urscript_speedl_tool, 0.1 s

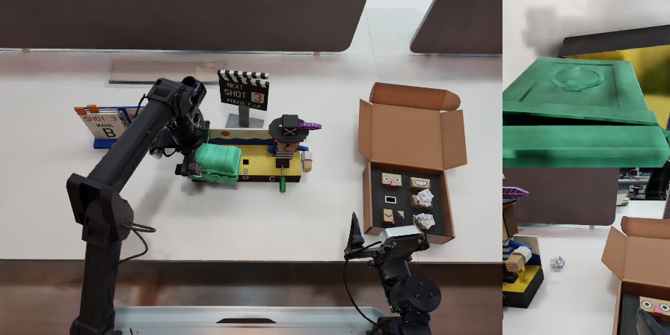R 276 706 247, -12 5 99, 99 2 12, 88. L -118 771 419, 17 98 -5, 10 3 99, 77. Camera 876, 1 89 46, 100 -1 0

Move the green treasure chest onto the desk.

speedl(in_tool([0.000, 0.000, 0.000, 0.00, 0.00, 0.00]), a=5) # right
rq_move(0) # right
speedl(in_tool([0.088, -0.086, -0.039, 0.19, 0.04, 1.06]), a=5) # left
rq_move(151) # left
